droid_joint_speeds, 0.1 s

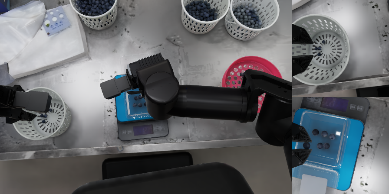R joints -50 -19 86 -101 35 65 80, 355 -12 94, 0 0 -100, 96 27 0, 13. L joints -34 85 -61 -131 -9 36 -64, 303 348 171, 0 0 -100, -98 17 0, 22. Camera 158 2 919, 21 -1 -98, -7 -100 0

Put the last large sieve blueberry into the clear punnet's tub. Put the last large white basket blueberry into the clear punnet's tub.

[0.14, 0.11, -0.08, 0.20, 0.01, 0.18, -0.10, 0.88, 0.00, 0.00, 0.00, 0.00, 0.00, 0.00, 0.00, 0.79]
